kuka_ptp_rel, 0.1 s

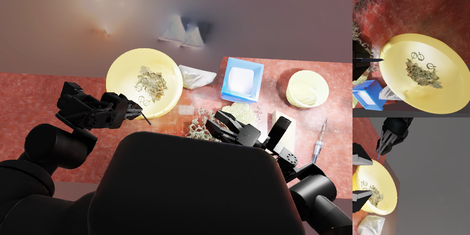R joints 12 -50 37 -113 -51 -10 22, 309 -56 185, 48 87 -7, 78 -46 -42, 41. L joints 26 39 -5 -140 132 -9 66, 304 171 167, 39 -42 -82, 83 -24 51, 6. Camera 69 9 900, 30 6 -95, 18 -98 0

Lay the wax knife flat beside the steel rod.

R: PTP_REL {A1 2.96, A2 -1.79, A3 -1.37, A4 -3.79, A5 -4.44, A6 1.28, A7 -6.27}
R: GRIP(42.2)
L: PTP_REL {A1 1.11, A2 2.34, A3 1.22, A4 0.05, A5 -1.74, A6 1.73, A7 -0.67}
L: GRIP(0.0)
